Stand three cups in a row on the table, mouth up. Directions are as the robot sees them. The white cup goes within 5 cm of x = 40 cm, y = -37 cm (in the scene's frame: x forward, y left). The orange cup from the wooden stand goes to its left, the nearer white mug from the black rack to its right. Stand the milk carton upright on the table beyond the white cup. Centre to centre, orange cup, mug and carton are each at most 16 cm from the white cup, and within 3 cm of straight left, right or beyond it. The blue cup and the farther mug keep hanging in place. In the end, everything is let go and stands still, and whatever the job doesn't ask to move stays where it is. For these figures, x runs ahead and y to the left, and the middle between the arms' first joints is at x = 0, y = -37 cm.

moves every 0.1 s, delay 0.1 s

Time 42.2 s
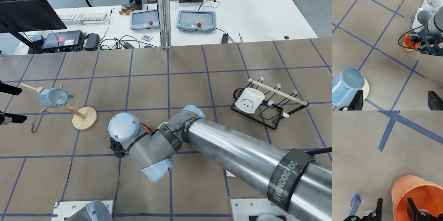C566 R466660287496600508456492589037 L408574291528594517553500415088

R508439498499506500505
R516431497499511500505
R534430493497523500516
R550430491496533499516
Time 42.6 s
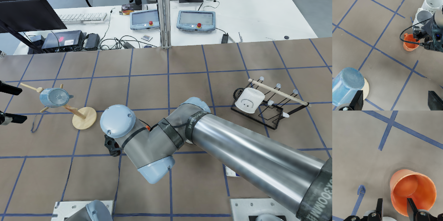C566 R468645287497600507461492592039 L408574291528594517553500415088

R566435486495543499521
R578439483494549498519
R588448479494553498519
R594455477493556498515
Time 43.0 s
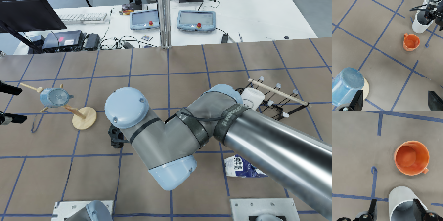C566 R484629284500600503496497600057 L408574291528594517553500415088

R599464475493557497513
R602471474493558497510
R603476473493560497510
R604479473493561497507
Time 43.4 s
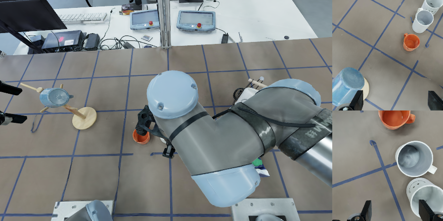C566 R508620278502600497542502591069 L408574291528594517553500415088

R604480473492561498509
R604481472492562498508
R603481472492561498509
R602481472493560498508
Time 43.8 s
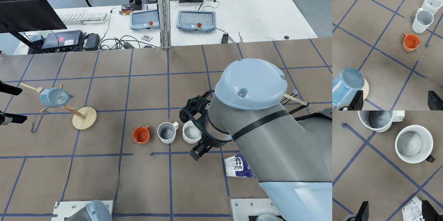C566 R534615272501600490581505558076 L408574291528594517553500415088

R595483474493555498508
R588484476494550498507
R575487479495542498506
R564489482495536499500
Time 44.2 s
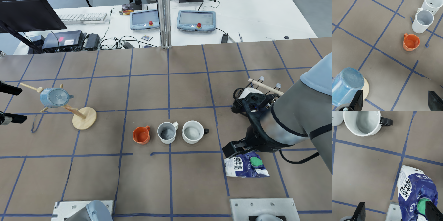C566 R557610267497599485599506516084 L408574291528594517553500415088

R548492486496527499500
R536494489497519499500
R523497493498512499500
R514498495499507500500
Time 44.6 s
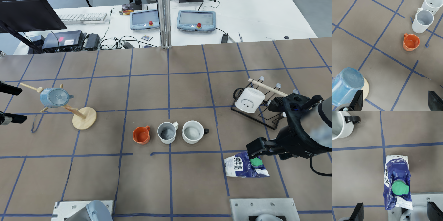C566 R568608264494598484600505494086 L408574291528594517553500415088

R507500497499504500500
R504500498
R502501499
hold
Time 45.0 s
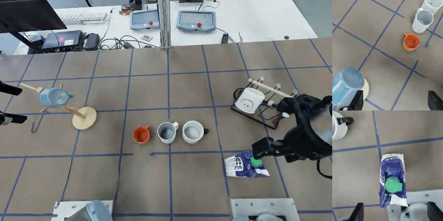C566 R570608263494598483599505491086 L408574291528594517553500415088

hold
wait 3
R499506501
R499513502
R499529503
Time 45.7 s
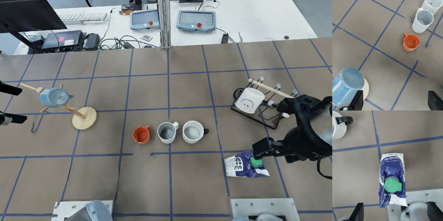C566 R570609263494598483599505491086 L408574291528594517553500415088

R498544504501499500500
R498553501
R497558499
R497558495
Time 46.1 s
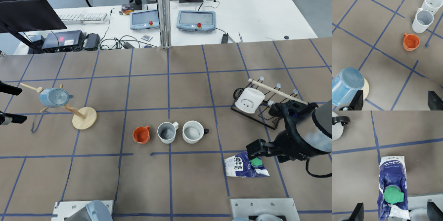C566 R570619263494598483599505491086 L408574291528594517553500415088

R496557493
R497548493
R497538494
R498525496
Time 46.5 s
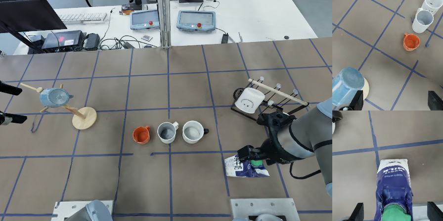C566 R569632262494598483600505491086 L408574291528594517553500415088

R499515498
R499508499500500500460
R499505500500500500460
R500502500500500500460
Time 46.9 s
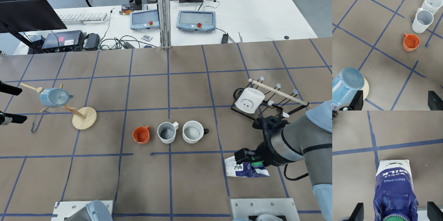C566 R569636261494598483600505491086 L408574291528594517553500415088

hold
R500499500500500500460
R500499500500500500460
R500492500500500500460
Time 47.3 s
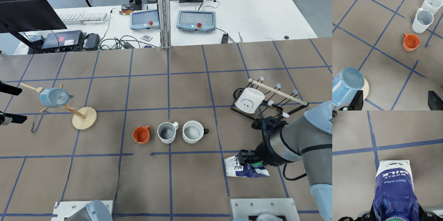C566 R568637261494598483600505491047 L408574291528594517553500415088

R500486500500500500460
R500472500500500500460
R500461501500500500460
R500462501500500500460
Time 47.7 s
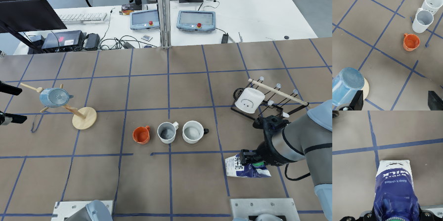C566 R568632261494598483600505491045 L408574291528594517553500415088

R500465500
R500476500
R500484500
R500491500
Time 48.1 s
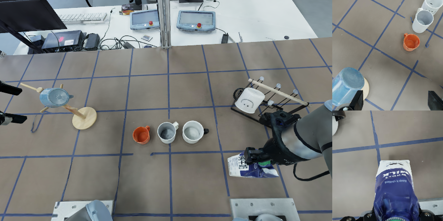C566 R568625261494598483600505491045 L408574291528594517553500415088

R500495500
R500497500
hold
hold
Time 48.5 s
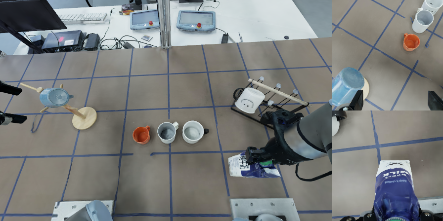C566 R569624261494598483600505491045 L408574291528594517553500415088

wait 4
R499499506
R497497512
R493492531
R490487547
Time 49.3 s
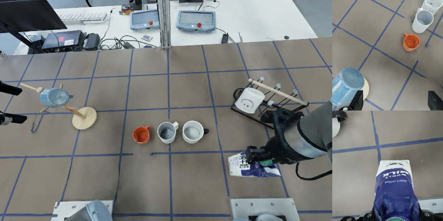C566 R568623263494598483600505491045 L408574291528594517553500415088

R485481567
R482477583
R479474594
R477473601
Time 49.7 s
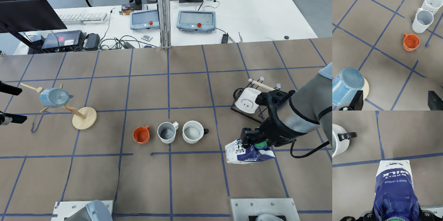C566 R565618279494598483600505491045 L408574291528594517553500415088

R476473604
R475473605
R469475604
R465477603
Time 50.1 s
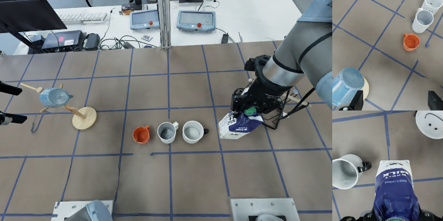C566 R559611304494598483600505491045 L408574291528594517553500415088

R453482597
R443488592
R427498576
R415507563
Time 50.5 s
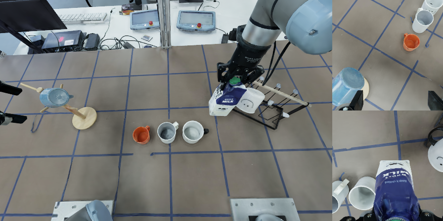C566 R547606327494598483600505491045 L408574291528594517553500415088

R405518540
R400526522
R398533502
R398538488
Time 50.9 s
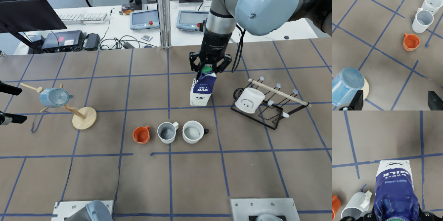C566 R525610337494598483600505491045 L408574291528594517553500415088

R403541478
R409542472
R427547474
R443551478
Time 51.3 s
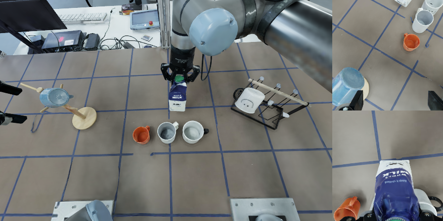C566 R502620332494598483599505491045 L408574291528594517553500415088

R463548485
R478544491
R489535495
R495529497
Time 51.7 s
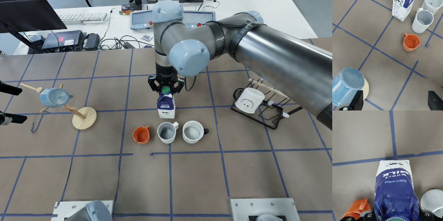C566 R493630328493598483599505491045 L408574291528594517553500415088

R498520498
R499513499
R499508499
R500505500
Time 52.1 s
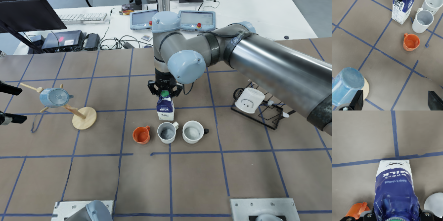C566 R493634328493598483599505491045 L408574291528594517553500415088

R500504500
R500503500
R500503500
R500502500
